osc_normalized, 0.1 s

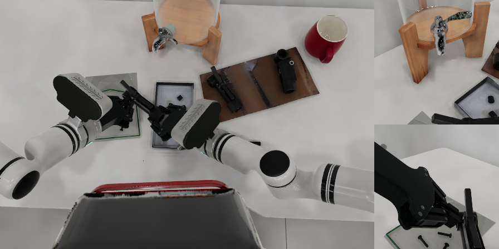R 350 48 68, 50 65 -57, 77 -64 -5, 30. L 372 116 94, 58 -39 -72, -63 -77 -9, 7. Camera 105 -15 796, 29 0 -96, -1 -100 0

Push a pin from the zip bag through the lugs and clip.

[0.000, 0.000, 0.000, 0.000, 0.000, 0.000, 1.00, 0.006, -0.007, -0.001, 0.000, 0.000, 0.000, 1.00]
